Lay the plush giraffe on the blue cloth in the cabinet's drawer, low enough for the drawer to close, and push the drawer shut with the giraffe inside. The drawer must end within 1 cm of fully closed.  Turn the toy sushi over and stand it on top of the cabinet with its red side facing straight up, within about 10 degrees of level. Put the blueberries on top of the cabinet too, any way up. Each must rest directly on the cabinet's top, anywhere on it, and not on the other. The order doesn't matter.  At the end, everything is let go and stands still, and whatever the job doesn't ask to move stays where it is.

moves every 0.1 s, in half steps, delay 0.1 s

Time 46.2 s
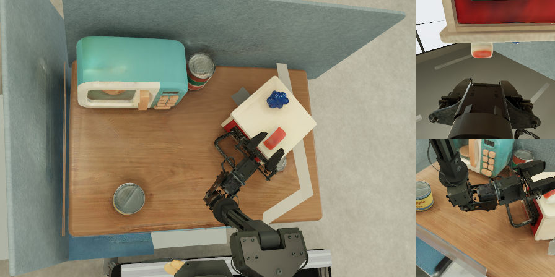C569 R594690293567471568571501430039

R502498494
R505498494
R504496495
R502496494
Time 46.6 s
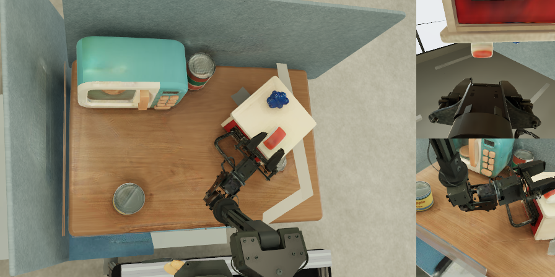C569 R594690293567471568571501430039

R503498492
R505498494
R504496495
R502498494
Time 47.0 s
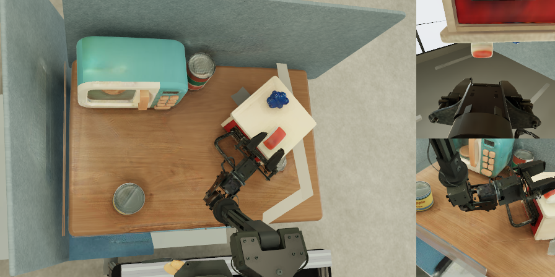C569 R594690293567471568571501430039

R503496492
R503498492
R504498495
R503498492
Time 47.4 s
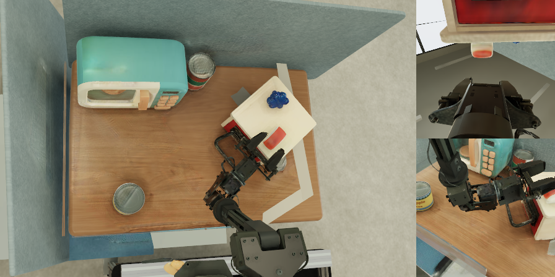C569 R594690293567471568571501430039

R503498492
R505498494
R505496494
R503498492
R503498492
R504496495
R504498495
done
